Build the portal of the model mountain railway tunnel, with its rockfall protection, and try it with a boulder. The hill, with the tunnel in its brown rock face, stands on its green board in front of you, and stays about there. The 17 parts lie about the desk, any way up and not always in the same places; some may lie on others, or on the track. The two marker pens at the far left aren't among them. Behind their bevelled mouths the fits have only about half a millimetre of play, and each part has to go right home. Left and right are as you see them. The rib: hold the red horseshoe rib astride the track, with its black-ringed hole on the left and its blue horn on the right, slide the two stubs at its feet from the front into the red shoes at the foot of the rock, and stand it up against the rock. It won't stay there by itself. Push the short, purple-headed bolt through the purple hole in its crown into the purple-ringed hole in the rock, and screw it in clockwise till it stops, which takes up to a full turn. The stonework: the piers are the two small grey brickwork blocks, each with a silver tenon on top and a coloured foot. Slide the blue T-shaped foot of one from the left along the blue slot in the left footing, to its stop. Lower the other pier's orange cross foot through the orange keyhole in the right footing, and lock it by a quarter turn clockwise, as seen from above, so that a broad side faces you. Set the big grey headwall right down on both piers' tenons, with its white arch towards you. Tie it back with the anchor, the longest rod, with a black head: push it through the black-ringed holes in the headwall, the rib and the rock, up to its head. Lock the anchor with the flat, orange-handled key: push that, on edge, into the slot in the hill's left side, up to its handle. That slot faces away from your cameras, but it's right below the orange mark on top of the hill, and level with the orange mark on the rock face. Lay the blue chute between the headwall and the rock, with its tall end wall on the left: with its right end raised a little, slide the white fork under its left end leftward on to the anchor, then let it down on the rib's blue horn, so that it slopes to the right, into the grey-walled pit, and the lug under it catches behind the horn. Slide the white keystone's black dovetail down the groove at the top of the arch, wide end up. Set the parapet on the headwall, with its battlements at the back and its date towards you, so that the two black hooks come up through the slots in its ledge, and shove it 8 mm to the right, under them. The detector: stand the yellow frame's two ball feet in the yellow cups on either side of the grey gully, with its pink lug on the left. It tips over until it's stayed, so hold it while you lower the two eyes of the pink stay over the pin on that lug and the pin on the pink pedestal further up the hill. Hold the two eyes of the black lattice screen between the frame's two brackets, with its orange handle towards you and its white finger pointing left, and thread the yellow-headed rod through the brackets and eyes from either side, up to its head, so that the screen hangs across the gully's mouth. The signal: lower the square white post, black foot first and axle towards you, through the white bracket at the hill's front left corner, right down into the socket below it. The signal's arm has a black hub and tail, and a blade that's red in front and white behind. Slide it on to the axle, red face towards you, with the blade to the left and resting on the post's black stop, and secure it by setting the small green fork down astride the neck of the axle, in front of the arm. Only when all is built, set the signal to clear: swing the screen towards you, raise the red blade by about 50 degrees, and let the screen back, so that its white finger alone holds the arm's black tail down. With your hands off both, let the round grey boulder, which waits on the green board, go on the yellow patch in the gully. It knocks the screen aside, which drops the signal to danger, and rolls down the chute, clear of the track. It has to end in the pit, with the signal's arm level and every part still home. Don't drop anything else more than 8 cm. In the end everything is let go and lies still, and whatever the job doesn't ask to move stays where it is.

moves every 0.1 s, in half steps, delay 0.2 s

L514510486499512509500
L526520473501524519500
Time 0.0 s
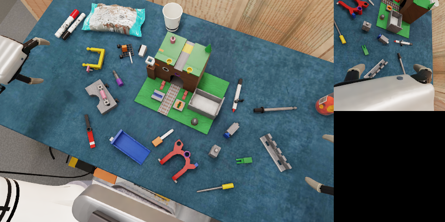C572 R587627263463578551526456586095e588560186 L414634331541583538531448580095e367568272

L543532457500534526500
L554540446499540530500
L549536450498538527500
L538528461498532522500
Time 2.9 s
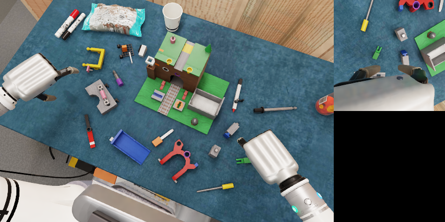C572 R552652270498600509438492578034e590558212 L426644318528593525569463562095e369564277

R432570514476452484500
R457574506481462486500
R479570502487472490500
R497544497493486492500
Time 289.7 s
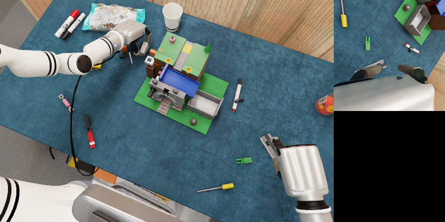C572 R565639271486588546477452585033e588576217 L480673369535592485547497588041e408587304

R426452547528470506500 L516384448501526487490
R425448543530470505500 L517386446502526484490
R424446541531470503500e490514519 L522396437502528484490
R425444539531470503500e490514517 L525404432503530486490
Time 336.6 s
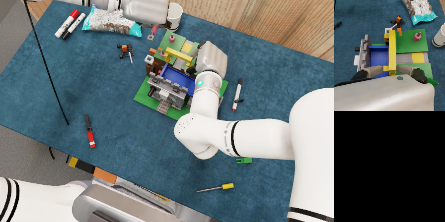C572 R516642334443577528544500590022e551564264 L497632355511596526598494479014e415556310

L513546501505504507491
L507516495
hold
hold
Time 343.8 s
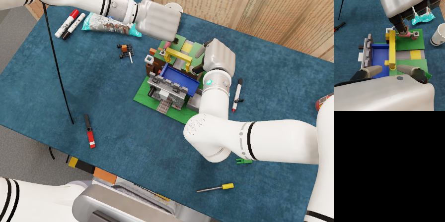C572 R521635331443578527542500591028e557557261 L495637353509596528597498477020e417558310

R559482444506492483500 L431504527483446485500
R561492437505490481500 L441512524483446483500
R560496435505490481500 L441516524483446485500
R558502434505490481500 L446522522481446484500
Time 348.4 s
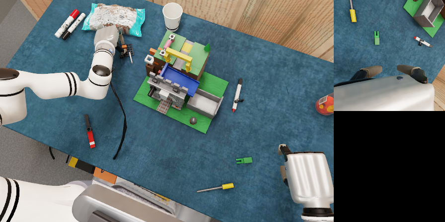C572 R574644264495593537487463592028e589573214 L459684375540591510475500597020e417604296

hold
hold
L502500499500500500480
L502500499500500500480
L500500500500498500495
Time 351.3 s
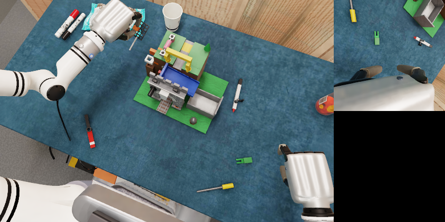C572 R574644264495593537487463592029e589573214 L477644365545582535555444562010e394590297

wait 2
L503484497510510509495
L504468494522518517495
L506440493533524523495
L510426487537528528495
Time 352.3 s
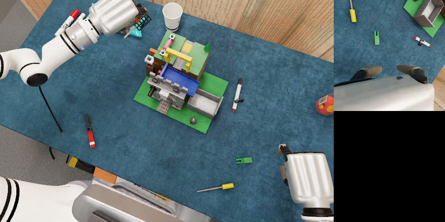C572 R574644264495593537487463592029e589573214 L480626360536578551581446524010e392574301

L538464444538530530495
L542474438538530530495
L551494428535530529495
L554506425537530528495
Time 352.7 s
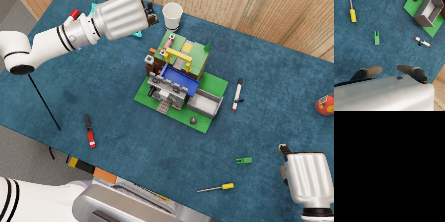C572 R574644264495593537487463592029e589573214 L488618349533568565592463492010e393563302

L556534419535530529495
L556554419535528529495
L545582435527524524495
L532596451521520520495
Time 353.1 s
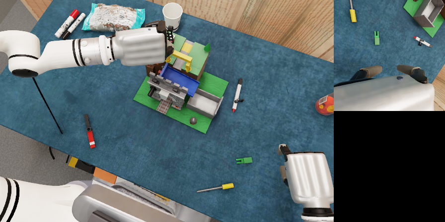C572 R574644264495593537487463592029e589573214 L499623334535555576593488465010e397562305

L514590477513512512495
L508574488504506505495
L503564497
L502560495
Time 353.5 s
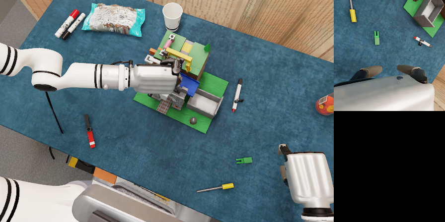C572 R574644264495593537487463592029e589573214 L503640328537550578590501456010e403571307

L500536496
L500510496
hold
hold
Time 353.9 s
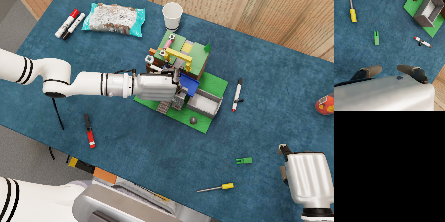C572 R574644264495593537487463592029e589573214 L503648327538550578590501456010e405578306

hold
L502502506
L506502510503500497495
L506502509
L506502504
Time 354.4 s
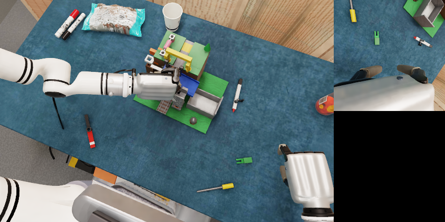C572 R574644264495593537487463592029e589573214 L503648329538549578590501456010e405579306

L506502509
L509500512
L507500506
L503498507
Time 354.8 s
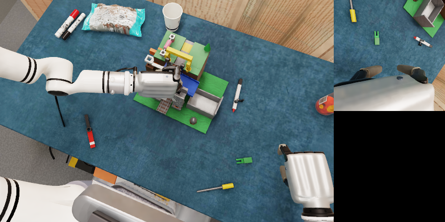C572 R574644264495593537487463592029e589573214 L505649330539549578590500455010e407580307

hold
hold
hold
hold
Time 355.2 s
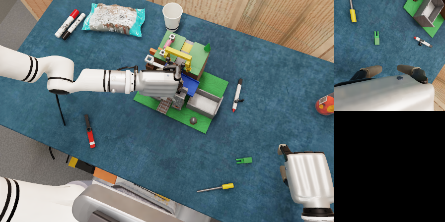C572 R574644264495593537487463592029e589573214 L505648331539549578590501456010e407579307

L501498502496500500495
L501496504490500502495
L500494506492500501495
L499494507492498501495
L498498505
L499500503
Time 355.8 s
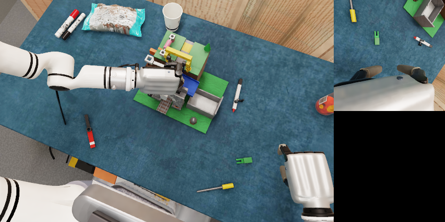C572 R574644264495593537487463592029e589573214 L505647331538554575590498456010e408578308

hold
hold
L500504504500500500495
L502504510501500497495
L502504506
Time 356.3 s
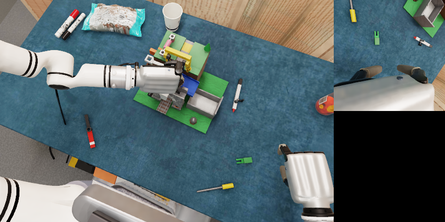C572 R574644264495593537487463592029e589573214 L505647332538554575590498456010e408577308

hold
hold
hold
hold
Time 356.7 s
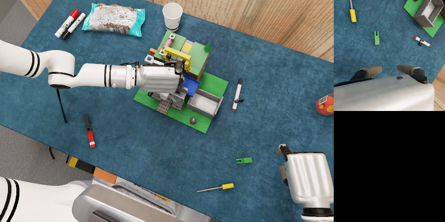C572 R574644264495593537487463592029e589574214 L505648332539553575590497456010e409578308

R487518494493498505492
R473538487486496512492
R461554479478494515500
R460556475478494515500
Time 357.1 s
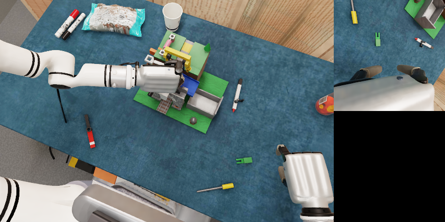C572 R572647262490594532487466593029e589574215 L506648332539553575590497456010e409578308

R462552476478494515500
R466554475478494511500
R469556471478494509500e496512501
R468560468477496512500e496512501
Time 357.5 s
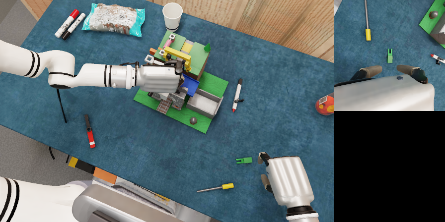C572 R564658258480596517486480597028e588577217 L506648332539553575590497456010e409578308

R472556473480496508500
R478552477485498506500
R484544481488498503500
R487538484488500503500
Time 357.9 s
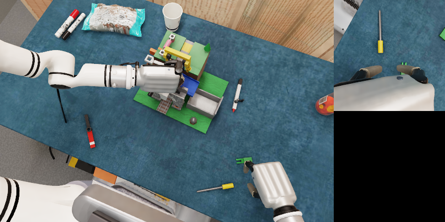C572 R558669252473596503484492598028e587580218 L505648332539553575590497456010e409578308

R491524488493500503500
R495520493
R495520493496500501500
R495520493
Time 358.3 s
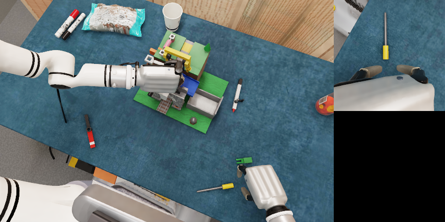C572 R556675250472596498484497599028e585583218 L505648333539553575590497456010e409578308

R496516495
R496514495497500499500
R495514498
R495514498
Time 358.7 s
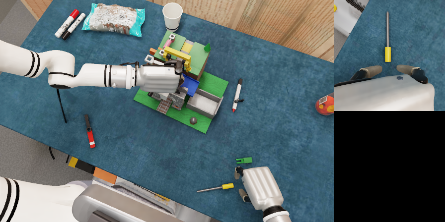C572 R555678248472596496484499599028e585586217 L505648333539553575590497456010e409578308

R497510499498500501500
R499504498
hold
hold
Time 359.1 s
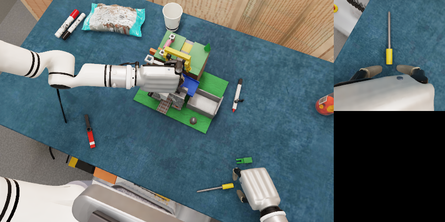C572 R555680248472596495483501599028e584587217 L505648333539553575590497456010e409578308

hold
R496512501
R494522500
R491526499
R496518500
R496514500
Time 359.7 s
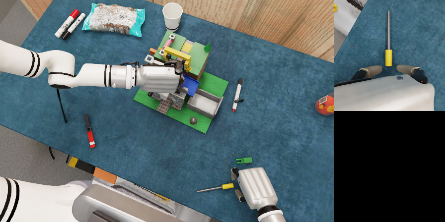C572 R554684248472596495483501599028e583589217 L505648333539553575590497456010e409578308

R496512500
R495514498
R496514500
R496514500
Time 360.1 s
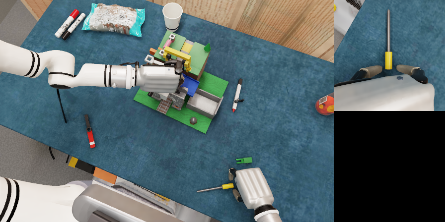C572 R553686248472596495483501599028e582592216 L505648333539553575590497456010e409578308

R497508499
R499504498
hold
hold
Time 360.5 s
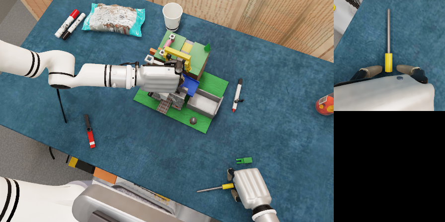C572 R553688248472596495483501599028e581593216 L505648333539553575590497456010e409578308

hold
R500500500501502502475
R500500500501500502475
R500500500500500500493
R498500501500500500493
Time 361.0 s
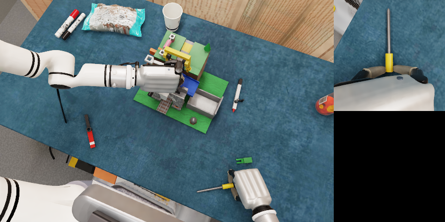C572 R553688248471596495484500599012e581594215 L505648333539553575590497456010e409578308

R498500501500500500493
hold
hold
hold
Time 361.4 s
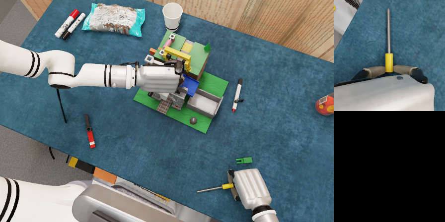C572 R552688248471596495484500599012e582592216 L505648333539553575590497456010e409578308

hold
R500478500
R500456500
R503434512500506500493
R504422520500510500493
R509414550501518502493
R513412575501524502493
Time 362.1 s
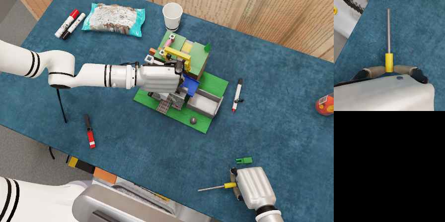C572 R552676250472596495487501599012e584584220 L505648333539553575590497456010e409578308

R511420592500526500493
R508430596498526501493
R506438601499526503493
R506442605501526502493
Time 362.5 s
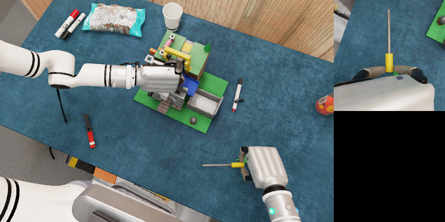C572 R555660268471596500505501600012e585569229 L505648333539553575590497456010e409578308

R502448607500524500493
R496450609498526501493
R488456610498526501493
R484460612500526500493e451464554
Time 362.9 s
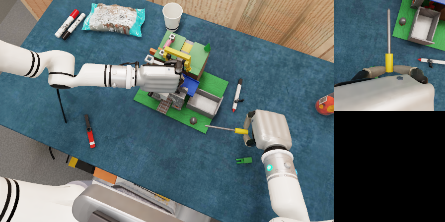C572 R555649290471596506523501597012e579558241 L505648333539553575590497456010e409578308

R473468610501524502493e444478555
R459472607500524504493
R449484578499518503493
R447492556501514502493
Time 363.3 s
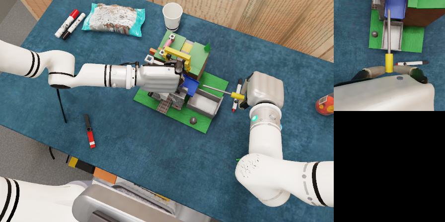C572 R550642313472596510539502592012e568552252 L505648333539553575590497456010e409578308

R471502525500508500493
R493498509
R508500499
R504500500
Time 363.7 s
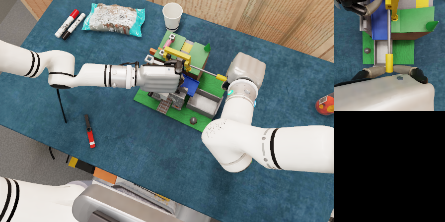C572 R543641320472595512545502590012e560552259 L505648333539553575590497456010e409578308

R504500500
R504500500
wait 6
R498498501505500496493
R494496502510500494493
R485496506509498494493
